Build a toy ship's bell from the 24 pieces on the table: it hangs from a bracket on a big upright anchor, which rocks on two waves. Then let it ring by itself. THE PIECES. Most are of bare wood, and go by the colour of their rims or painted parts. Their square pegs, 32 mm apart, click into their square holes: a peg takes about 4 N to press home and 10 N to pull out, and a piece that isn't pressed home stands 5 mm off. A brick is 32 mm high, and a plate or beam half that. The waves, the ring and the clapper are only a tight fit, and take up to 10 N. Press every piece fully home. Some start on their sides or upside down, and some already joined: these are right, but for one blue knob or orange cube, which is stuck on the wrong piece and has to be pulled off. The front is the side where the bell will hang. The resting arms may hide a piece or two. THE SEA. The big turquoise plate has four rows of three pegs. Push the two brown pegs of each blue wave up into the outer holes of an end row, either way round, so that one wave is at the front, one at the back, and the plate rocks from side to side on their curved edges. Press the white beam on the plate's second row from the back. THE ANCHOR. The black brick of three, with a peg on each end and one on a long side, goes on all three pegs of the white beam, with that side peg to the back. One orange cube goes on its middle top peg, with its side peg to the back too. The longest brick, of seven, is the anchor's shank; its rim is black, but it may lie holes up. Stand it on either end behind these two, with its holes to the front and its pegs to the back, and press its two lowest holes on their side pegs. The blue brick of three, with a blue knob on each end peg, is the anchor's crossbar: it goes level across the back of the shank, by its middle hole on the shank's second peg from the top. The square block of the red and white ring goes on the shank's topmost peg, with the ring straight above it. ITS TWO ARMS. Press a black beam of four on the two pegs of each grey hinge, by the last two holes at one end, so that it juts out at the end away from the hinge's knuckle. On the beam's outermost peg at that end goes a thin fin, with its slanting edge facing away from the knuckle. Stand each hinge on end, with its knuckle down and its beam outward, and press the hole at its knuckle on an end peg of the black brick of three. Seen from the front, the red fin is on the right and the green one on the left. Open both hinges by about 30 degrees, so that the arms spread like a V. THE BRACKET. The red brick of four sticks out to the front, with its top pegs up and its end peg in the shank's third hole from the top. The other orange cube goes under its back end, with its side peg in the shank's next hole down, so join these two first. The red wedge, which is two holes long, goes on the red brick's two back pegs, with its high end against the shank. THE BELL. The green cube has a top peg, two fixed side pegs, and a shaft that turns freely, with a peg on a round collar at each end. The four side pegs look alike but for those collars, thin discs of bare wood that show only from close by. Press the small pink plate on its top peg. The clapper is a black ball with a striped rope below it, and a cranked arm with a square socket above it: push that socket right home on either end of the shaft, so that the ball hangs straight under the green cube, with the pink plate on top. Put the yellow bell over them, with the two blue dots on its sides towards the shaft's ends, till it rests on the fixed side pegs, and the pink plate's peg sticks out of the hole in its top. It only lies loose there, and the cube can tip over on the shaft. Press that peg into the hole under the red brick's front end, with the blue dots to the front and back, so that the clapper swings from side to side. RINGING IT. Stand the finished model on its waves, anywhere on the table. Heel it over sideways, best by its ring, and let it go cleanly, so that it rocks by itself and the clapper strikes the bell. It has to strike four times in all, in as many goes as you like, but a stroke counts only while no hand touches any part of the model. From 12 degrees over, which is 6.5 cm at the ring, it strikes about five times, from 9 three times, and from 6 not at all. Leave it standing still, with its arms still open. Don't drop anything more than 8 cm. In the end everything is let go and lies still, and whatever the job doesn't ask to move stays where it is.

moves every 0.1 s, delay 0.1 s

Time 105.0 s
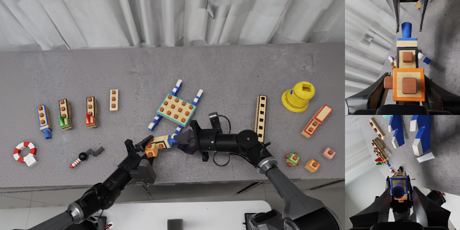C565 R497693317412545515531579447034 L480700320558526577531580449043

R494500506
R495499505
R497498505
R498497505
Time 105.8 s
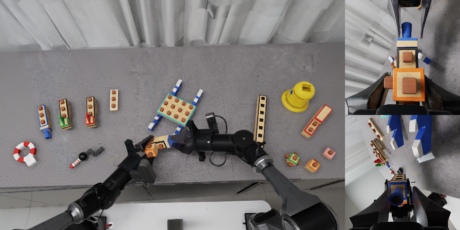C565 R495695318412545515531579446034 L480700320558526577531580449043

R501496503502500499465
R501498501501500499480
R501500500500500500484
R501500500500501500484
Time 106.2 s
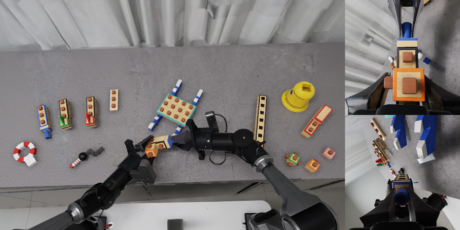C565 R495694319412545516531579448017 L480700320558526577531581449043

R501500500500500500484
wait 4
R504499505501502500490 L495509501497498501490
R506497508502504499490 L491516502494496502490
R507497509502504499490 L491517501494496503490
R509496511503505499490 L488522501493496503490
R510495513503506499490 L486526501492495504490
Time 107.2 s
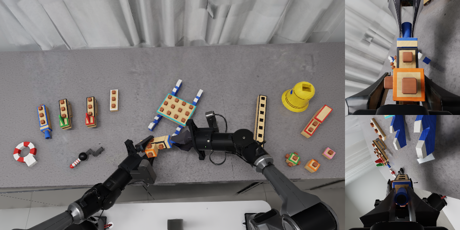C565 R495694319412545515532579448017 L480700319558526577531580449043

R511495514504506499490 L484529501490495504490
R512494515504507499490 L483531501490495505490
R512494516504507499490 L482532501489494505490
R513494517505508499490 L480535501489494505490
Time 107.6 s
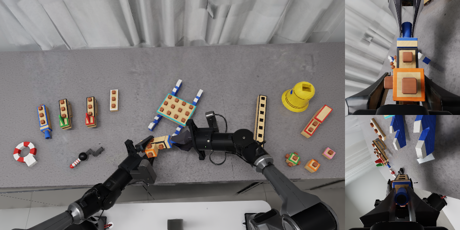C565 R495694319412545516532579448016 L480700319558526577531580449043

R514493518505508499490 L479537501488494506490
R512492516505507499490 L482537498488495506490
R505494507503503500490 L493521496493499504490
R502495502 L497510498496499502490
